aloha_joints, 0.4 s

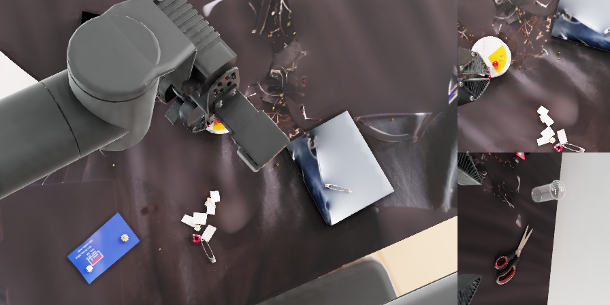R joints 26 -13 -31 -155 -4 72 43, 369 -318 216, 76 25 -59, 30 -95 -2, 108. L joints -70 26 -98 -97 -24 10 -75, 383 18 54, -1 0 -100, -42 91 0, 8. Camera 162 52 850, 20 -6 -98, -30 -95 0
[-1.217, 0.451, -1.706, -1.691, -0.414, 0.167, -1.312, 0.07, 0.456, -0.221, -0.534, -2.712, -0.067, 1.252, 0.747, 1.00]

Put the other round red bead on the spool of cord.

[-1.229, 0.364, -1.682, -1.502, -0.418, -0.005, -1.294, 0.06, 0.456, -0.221, -0.534, -2.712, -0.067, 1.252, 0.747, 1.00]
